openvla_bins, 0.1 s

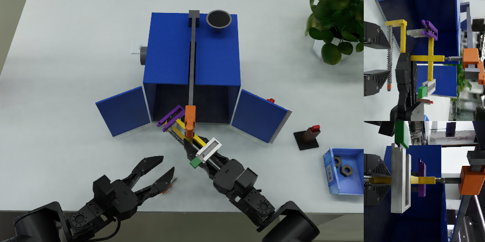R 21 57 834, -69 -61 38, 72 -63 30, 12. L -45 120 801, 69 -48 55, 70 63 -33, 37. Camera 871, -1 -46 -89

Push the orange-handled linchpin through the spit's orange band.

128 128 128 128 128 128 0 122 142 133 115 117 134 91
